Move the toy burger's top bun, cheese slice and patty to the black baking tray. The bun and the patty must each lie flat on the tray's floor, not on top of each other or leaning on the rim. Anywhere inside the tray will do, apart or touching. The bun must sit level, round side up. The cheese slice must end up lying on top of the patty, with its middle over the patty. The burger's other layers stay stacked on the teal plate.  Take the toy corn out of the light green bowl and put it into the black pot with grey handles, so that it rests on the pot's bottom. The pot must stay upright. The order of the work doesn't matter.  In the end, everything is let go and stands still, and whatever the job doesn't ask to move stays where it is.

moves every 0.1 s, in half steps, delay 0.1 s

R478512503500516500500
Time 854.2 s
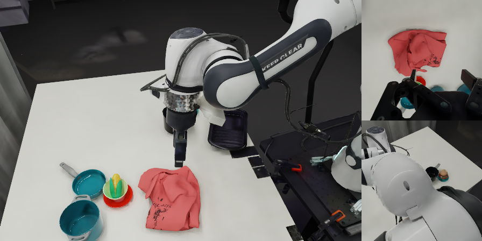C543 R497658379494599484502484401088e615557397

R456524506502530502500
R434534509502544502500
R419542511502550502500
R413546513504552502500
R411546512504552502500
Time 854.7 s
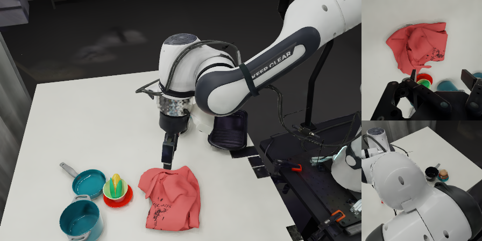C543 R490663380491599486481484403088e610560396

R412544510504552502460
R412544510504554504460
R411542512506554504460
R411544512506554504467
R411546512506554502477
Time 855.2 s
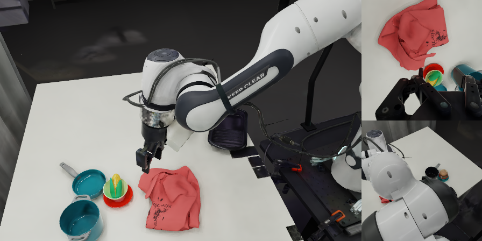C543 R476671382486599491450485414059e599568393

R411546512504554502487
R411550514504554504500
R413552515504554504500
R417554513506552502500
R418556511504552502500
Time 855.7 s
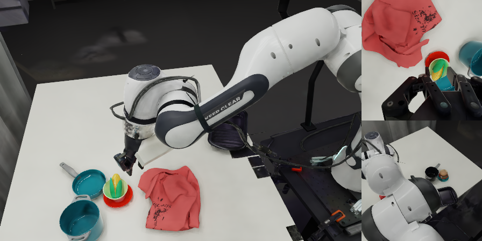C543 R463679384483598498425485436041e589579389

R440540508504538502500
R450540506504534500500
R458536506502534498500
R464534507502534498500
R474526505502524498500
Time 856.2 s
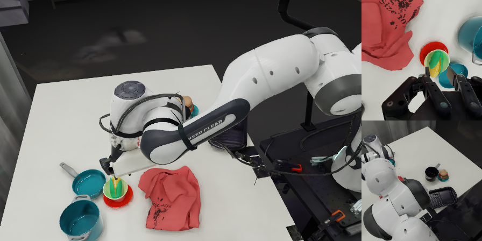C543 R453687385480598504412484456041e581591387

R480526503500522498500
R486524501500520496500
R490522502500518496500
R490522502500518496500
R492522502500516496500
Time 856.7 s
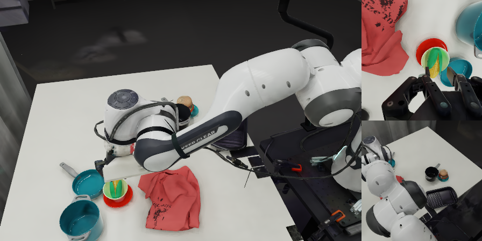C543 R449692386481598508407484467041e578598386

R494520500500516496500
R494520500498516496500
R496516500498514498500
R498512498498510498500
R502508498498506496500
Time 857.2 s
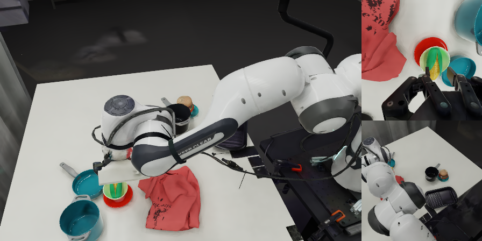C543 R447695387481598510405484474041e576603385

R502504498
R504502498
R506502498
R506502498498504496500
R504502498
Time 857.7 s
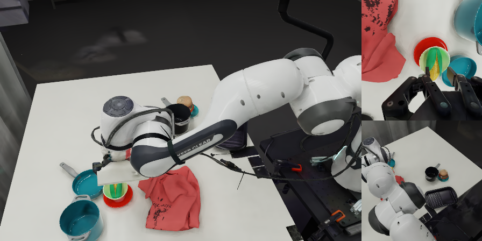C543 R447695387482598510404485475041e576604385

R502502498
hold
hold
hold
hold
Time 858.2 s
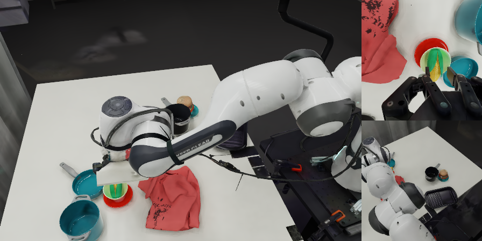C543 R447696387483598510404486476041e576605385

hold
R496518502500506504500
R494532504498512506500
R490540504500514506500
R486542505500510508500
R482536503500506508500
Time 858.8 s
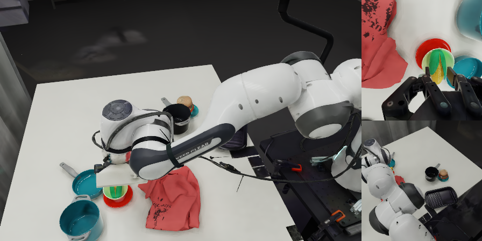C543 R448700387484598510403486481041e575606385

R480530503500504508500
R480522503500502508500
R480516503500500508500
R480514503500500508500
R482516503500500506500
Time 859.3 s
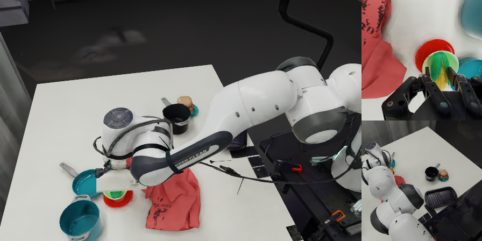C543 R447705387483598511402485484041e574610385

R482520503
R484520503
R486516505
R488512506
R488504504
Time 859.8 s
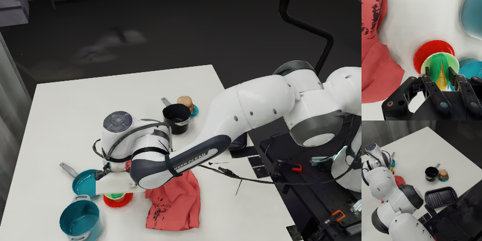C543 R446707387483598511403485484041e574613385

R488500504498500506500
R488500504498500506500
R490500504
R494502502
R498502498
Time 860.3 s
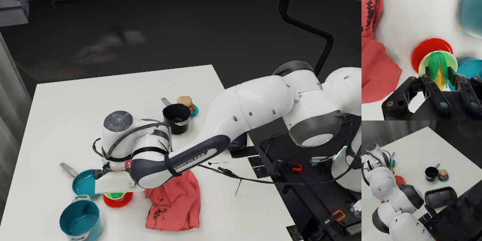C543 R445707388481598511403483484041e574613385

R500502496
R502502496
R504502498
hold
R504500500
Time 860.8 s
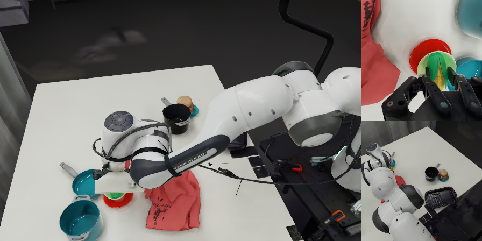C543 R444707388480597511403482484041e573613385

R504500502
R504500502
R504500502
hold
R502496500
R502496500
R502496500
R502496500
R502496500
R502496500
R502496500
hold
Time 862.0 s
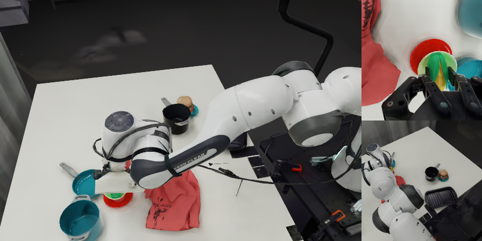C543 R444708388480597510403482484041e573613385

hold
hold
hold
hold
hold
R502500500500500500460
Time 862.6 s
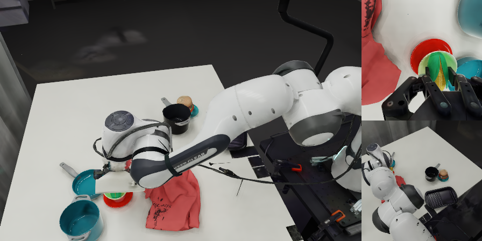C543 R445707388480597510403482484041e574613385

R502500500500500500460
R500500500500500500463
R500500498500500500468
R500500498500500500470
R500500500500500500470
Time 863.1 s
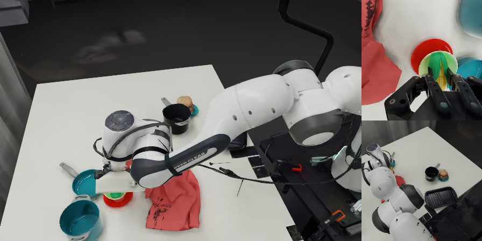C543 R445707388480598510403482484030e574612385

R500500500500500500470
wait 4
R502472498
R504444498
R516406511500506498490
R531378527498512494490
R550392552498516492490
R561416569496520490490
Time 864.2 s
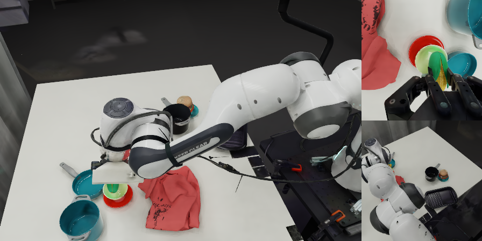C543 R445695389479597509403481486030e576605386

R571444577496520490490
R560472556498516490490
R558484558496516492490
R556488562496516494490
R557486576496518494490
